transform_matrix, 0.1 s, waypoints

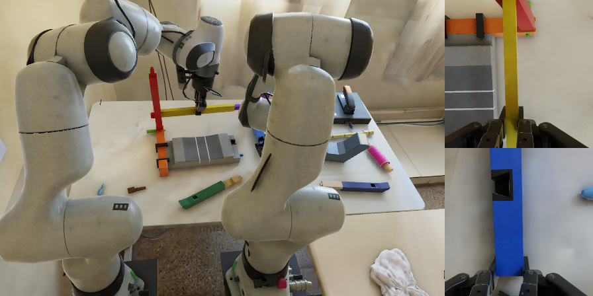R 421 -336 16, 0 0 -100, 9 -100 0, 31. L 581 -75 131, 1 11 -99, 100 6 1, 15. Camera -317 -1 922, 66 -13 -74, -12 -99 7
right matrix: 0.996 0.086 0.003 0.421 0.086 -0.996 0.004 -0.336 0.003 -0.003 -1.000 0.016; gripper: 0.031
left matrix: -0.056 0.998 0.006 0.581 0.993 0.056 0.105 -0.075 0.105 0.011 -0.994 0.131; gripper: 0.015

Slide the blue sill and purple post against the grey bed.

right matrix: 0.998 0.067 0.003 0.417 0.067 -0.998 0.004 -0.314 0.003 -0.004 -1.000 0.019; gripper: 0.001
left matrix: -0.058 0.998 0.009 0.581 0.992 0.056 0.117 -0.075 0.116 0.016 -0.993 0.131; gripper: 0.000
